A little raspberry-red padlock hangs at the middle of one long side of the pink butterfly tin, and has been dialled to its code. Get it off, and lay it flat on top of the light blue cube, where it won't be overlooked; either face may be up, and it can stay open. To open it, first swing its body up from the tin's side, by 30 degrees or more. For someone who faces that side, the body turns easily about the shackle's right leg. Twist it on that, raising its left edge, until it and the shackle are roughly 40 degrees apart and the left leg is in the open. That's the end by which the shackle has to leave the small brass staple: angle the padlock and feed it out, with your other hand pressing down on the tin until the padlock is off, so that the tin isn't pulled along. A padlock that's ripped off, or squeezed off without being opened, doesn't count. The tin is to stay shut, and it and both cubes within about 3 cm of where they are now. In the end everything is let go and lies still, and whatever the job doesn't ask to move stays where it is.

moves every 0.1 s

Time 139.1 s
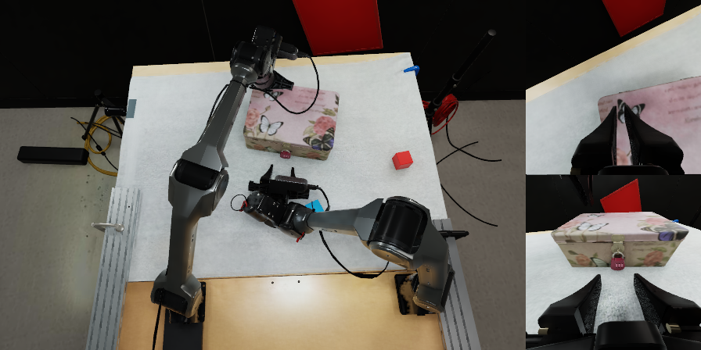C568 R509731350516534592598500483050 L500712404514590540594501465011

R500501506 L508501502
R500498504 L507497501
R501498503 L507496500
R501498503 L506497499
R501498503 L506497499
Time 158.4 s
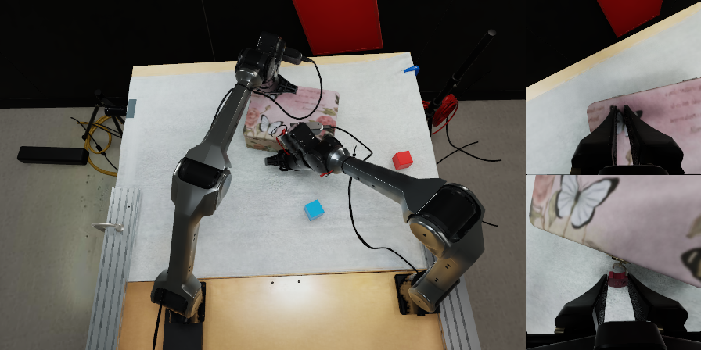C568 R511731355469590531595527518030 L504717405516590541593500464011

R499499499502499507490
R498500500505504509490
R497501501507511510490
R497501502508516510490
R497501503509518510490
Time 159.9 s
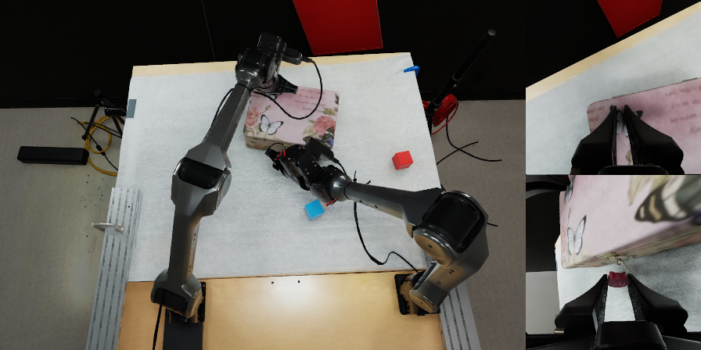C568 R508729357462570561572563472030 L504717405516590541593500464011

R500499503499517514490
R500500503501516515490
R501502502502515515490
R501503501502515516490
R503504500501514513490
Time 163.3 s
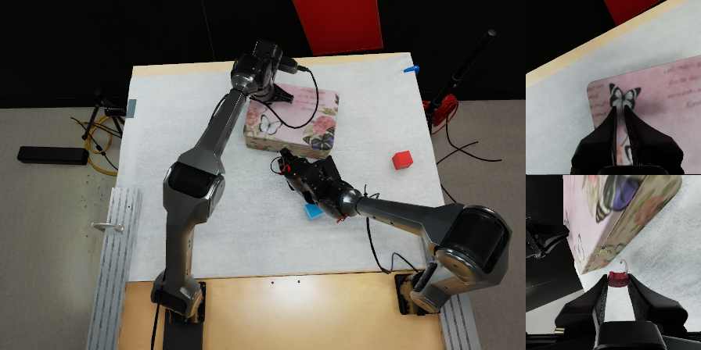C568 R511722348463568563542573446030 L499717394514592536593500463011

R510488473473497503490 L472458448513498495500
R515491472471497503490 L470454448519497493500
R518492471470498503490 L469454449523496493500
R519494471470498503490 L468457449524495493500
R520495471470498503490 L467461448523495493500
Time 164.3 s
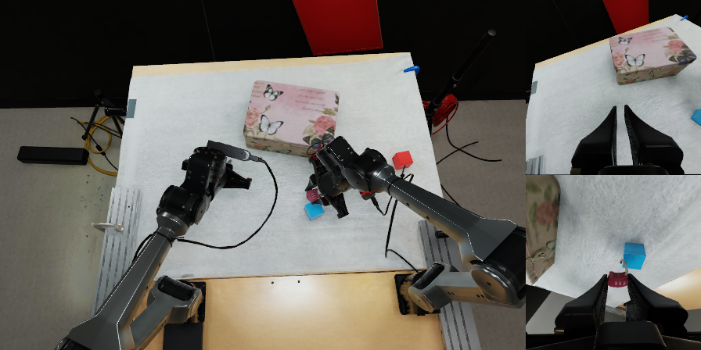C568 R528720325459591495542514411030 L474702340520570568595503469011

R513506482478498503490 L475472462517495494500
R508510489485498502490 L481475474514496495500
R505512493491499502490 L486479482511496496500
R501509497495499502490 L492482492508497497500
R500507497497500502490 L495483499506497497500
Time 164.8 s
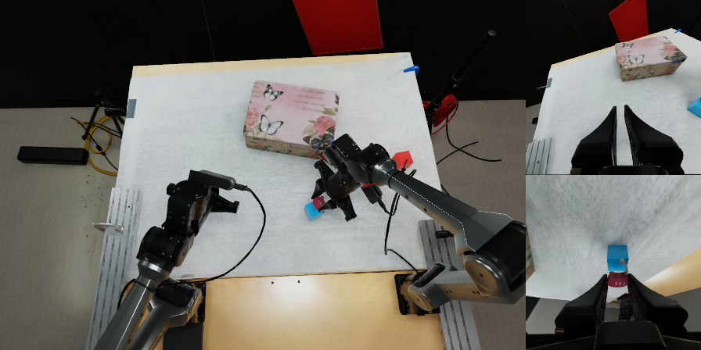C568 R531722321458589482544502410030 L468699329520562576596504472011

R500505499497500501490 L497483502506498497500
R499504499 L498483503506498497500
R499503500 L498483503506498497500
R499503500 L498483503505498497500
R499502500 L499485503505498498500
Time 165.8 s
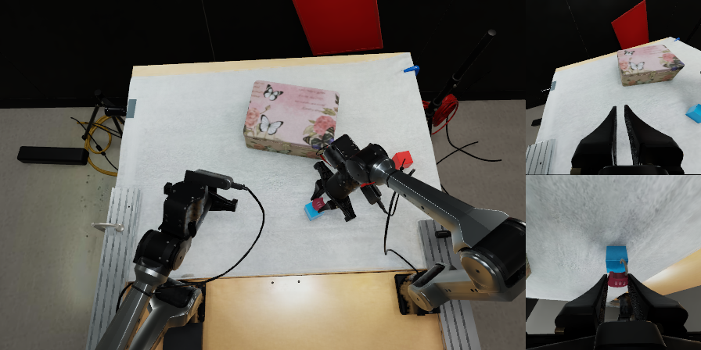C568 R531723321457588479543500410030 L468695329520558579596503473011

hold
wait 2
R499505500
R498508500
R498508500500501501490
R498508500
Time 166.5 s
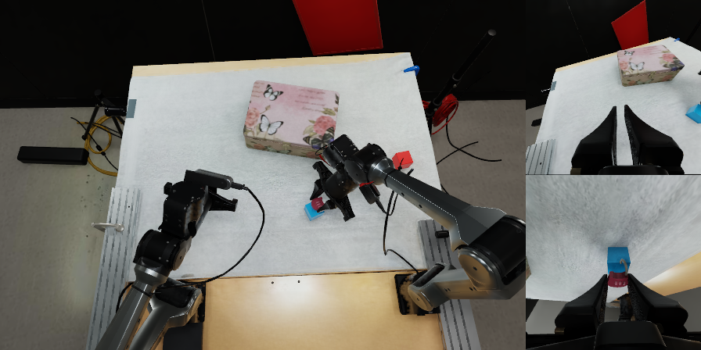C568 R531725322457588480543500410030 L468695329520558579596503473011

R499510498
R500511497
R501511497
R500510498
R500509498
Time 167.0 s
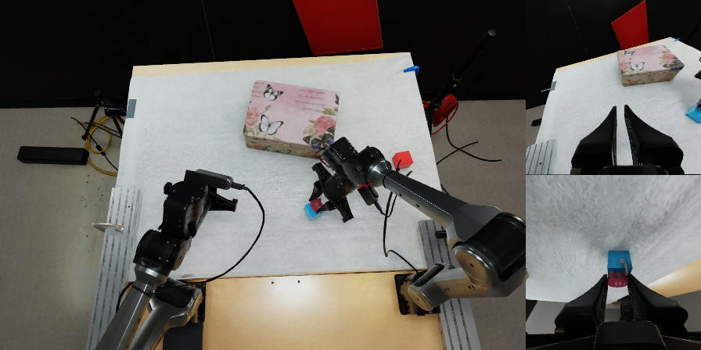C568 R530728322457588480544501410030 L468695329520558579596503474011

R500507498
R501505497
R501504497
R501503497
R501503497
R501503497
R501503497
R501503497
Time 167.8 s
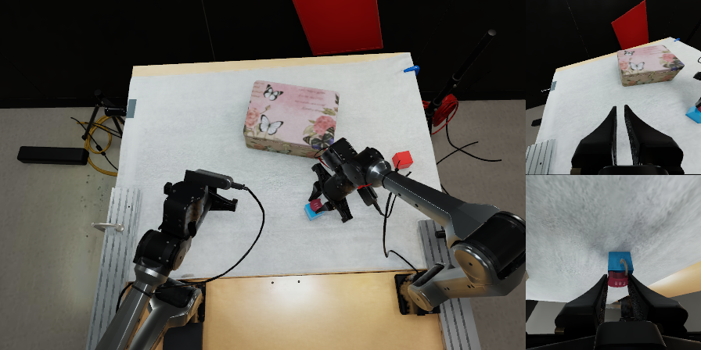C568 R530728322456588480543501410030 L468695329520558579596503474011

R501501499
R501500500
R501500499
R501500497
R501500497
R501500498
R501500498
R501500498
R501500498
R501500498
R501500499
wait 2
R501499499
R501498499
R501498499
R500498499
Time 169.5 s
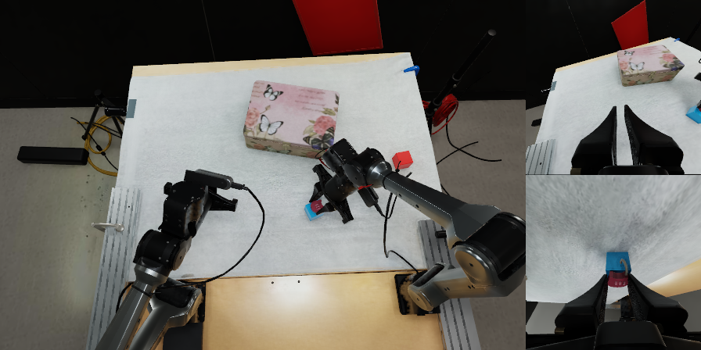C568 R531728321456588479542500409030 L468695329520558579596503474011

R500498500
R499498501
R499498501
R499498501
R499498501
R499498501
R499498501
R499498502
R499499502
R499499501
R499498501501500500521
R499498501501500500521
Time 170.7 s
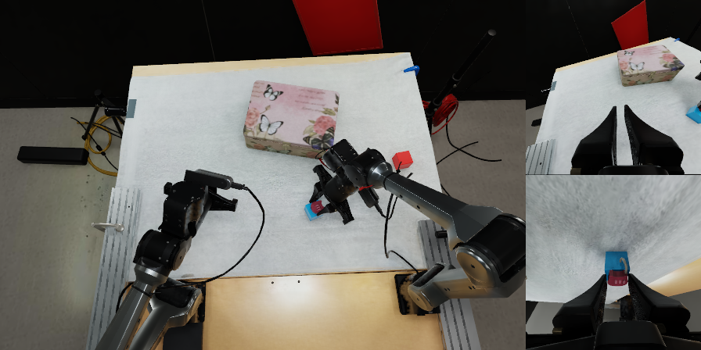C568 R531728321456588479543500410040 L468695329520558579596503474011

R499497501501500500517
R500496501
R500489501
R500482502
R500473501
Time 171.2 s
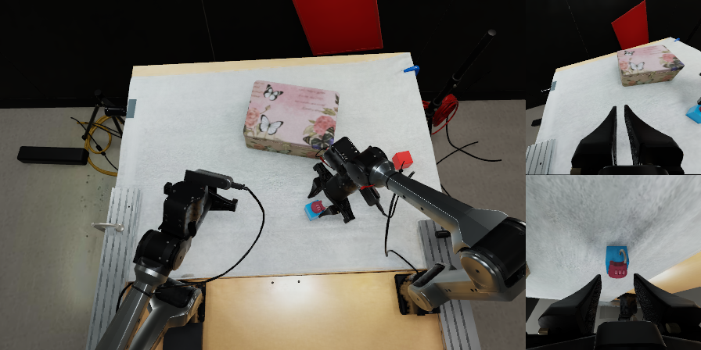C568 R531724321456587480543501410050 L468695329520558579596503474011

R500468501
R501471500
R501475500
R501484500
R501490500
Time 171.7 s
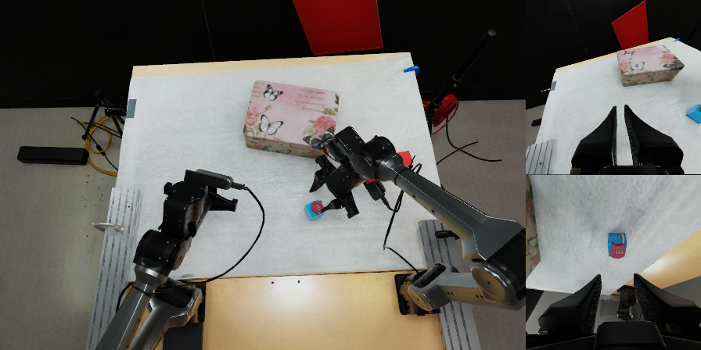C568 R531713321456587480543501410050 L468695329520558579596503474011

R501495500
R500498500
hold
hold
hold
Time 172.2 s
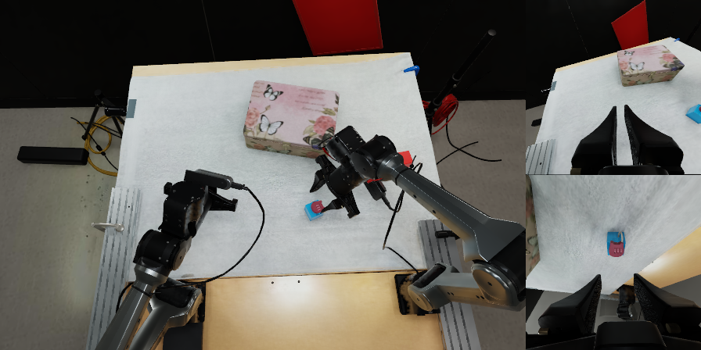C568 R531712321456588480543500410050 L468695329520558579596503474011

hold
hold
hold
hold
hold
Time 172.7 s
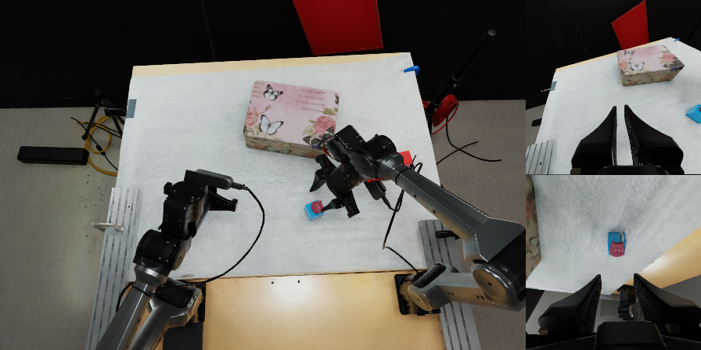C568 R531712321456588480543501410050 L468695329520558579596503474011

hold
hold
hold
hold
hold
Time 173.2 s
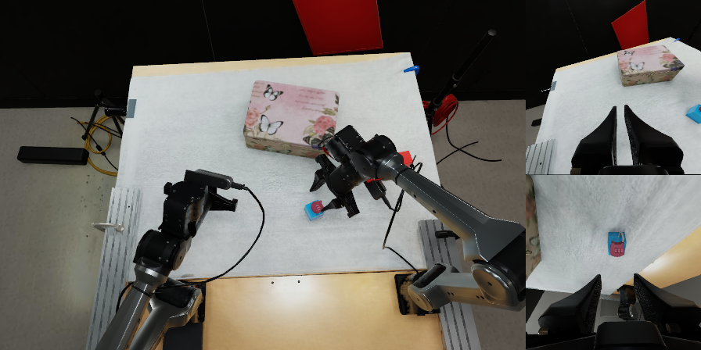C568 R531712321456588480543501410050 L468695329520558579596503474011

done
